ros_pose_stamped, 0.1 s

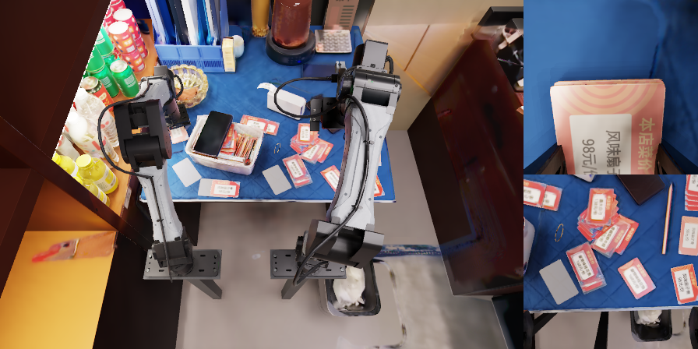R 268 -221 298, 45 0 -89, -2 -100 -1, 98. L 456 248 14, 14 6 -99, 36 -93 0, 55. Camera -174 -39 869, 47 -1 -88, 0 -100 1
right_pose: {position: {x: 0.2684, y: -0.2215, z: 0.2982}, orientation: {x: -0.973, y: 0.008, z: -0.231, w: 0.002}}
right_gripper: {position: 0.0982}
left_pose: {position: {x: 0.4557, y: 0.2476, z: 0.0138}, orientation: {x: -0.980, y: -0.184, z: -0.074, w: 0.016}}
left_gripper: {position: 0.0553}

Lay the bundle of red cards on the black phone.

right_pose: {position: {x: 0.2683, y: -0.2214, z: 0.2982}, orientation: {x: -0.973, y: 0.008, z: -0.231, w: 0.002}}
left_pose: {position: {x: 0.4559, y: 0.2466, z: 0.0502}, orientation: {x: -0.980, y: -0.185, z: -0.077, w: 0.017}}
left_gripper: {position: 0.0140}
